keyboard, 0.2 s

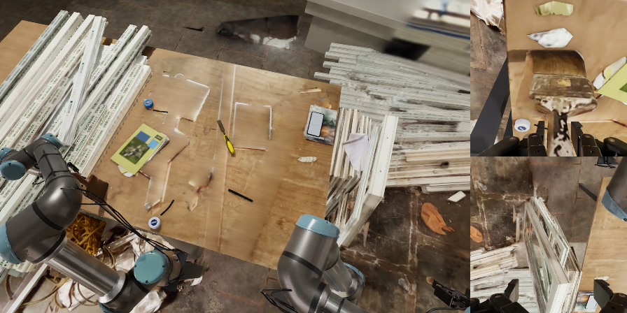R 641 836 -35, 12 88 47, -97 0 25, 88. L -748 1147 409, 63 77 -8, 14 -1 99, 35. Camera 1358, 0 90 43, 100 0 0

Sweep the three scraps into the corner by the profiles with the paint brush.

L> a7 r1 w1 x35
